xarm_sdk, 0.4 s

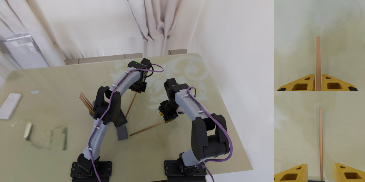R 239 -141 79, -10 23 -97, -93 -36 1, 24. L 427 -1 43, 10 6 -99, -35 -93 -9, 3. Camera -93 -16 915, 51 2 -86, -1 -100 -2
right.set_servo_cartesian([238.6, -140.6, 78.5, 179.5, 14.5, -69.2])
right.set_gripper_position(217)
left.set_servo_cartesian([427.0, -0.7, 43.4, -174.6, -4.2, -20.9])
left.set_gripper_position(30)

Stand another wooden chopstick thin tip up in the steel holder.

right.set_gripper_position(224)
left.set_servo_cartesian([433.2, 9.5, 117.2, -170.9, -18.6, -16.6])
left.set_gripper_position(0)
